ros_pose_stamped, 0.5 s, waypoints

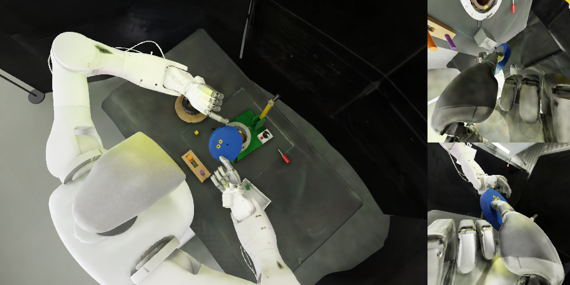R 331 -40 249, 11 81 58, 14 -59 80, 17, tips -47 -83 196, -44 -107 195, -27 -77 97, -7 -79 92, 11 -87 82. L 428 48 296, 36 -70 -62, 15 -61 78, 31, tips -48 73 196, -49 113 195, -27 78 99, -5 79 94, 13 85 84. Camera 222 -158 1119, 14 19 -97, 75 -66 -2
right_pose: {position: {x: 0.3310, y: -0.0404, z: 0.2486}, orientation: {x: -0.083, y: -0.451, z: -0.888, w: 0.036}}
right_gripper: {position: 0.0172}
right_thumb: {thumb_x: -0.0465, thumb_y: -0.0829, thumb_z: 0.1957}
right_index: {index_x: -0.0437, index_y: -0.1068, index_z: 0.1955}
right_middle: {middle_x: -0.0272, middle_y: -0.0769, middle_z: 0.0966}
right_ring: {ring_x: -0.0074, ring_y: -0.0793, ring_z: 0.0916}
right_little: {little_x: 0.0112, little_y: -0.0866, little_z: 0.0815}
left_pose: {position: {x: 0.4280, y: 0.0480, z: 0.2957}, orientation: {x: 0.887, y: 0.145, z: 0.133, w: 0.417}}
left_gripper: {position: 0.0308}
left_thumb: {thumb_x: -0.0484, thumb_y: 0.0734, thumb_z: 0.1956}
left_index: {index_x: -0.0486, index_y: 0.1131, index_z: 0.1951}
left_middle: {middle_x: -0.0266, middle_y: 0.0780, middle_z: 0.0986}
left_ring: {ring_x: -0.0055, ring_y: 0.0795, ring_z: 0.0936}
left_little: {little_x: 0.0125, little_y: 0.0854, little_z: 0.0841}

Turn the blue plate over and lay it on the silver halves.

right_pose: {position: {x: 0.3310, y: -0.0405, z: 0.2484}, orientation: {x: -0.082, y: -0.451, z: -0.888, w: 0.036}}
right_gripper: {position: 0.0000}
right_thumb: {thumb_x: -0.0466, thumb_y: -0.0828, thumb_z: 0.1957}
right_index: {index_x: -0.0437, index_y: -0.1069, index_z: 0.1955}
left_pose: {position: {x: 0.4097, y: 0.0198, z: 0.2786}, orientation: {x: 0.889, y: 0.142, z: 0.139, w: 0.412}}
left_gripper: {position: 0.0331}
left_index: {index_x: -0.0486, index_y: 0.1130, index_z: 0.1951}
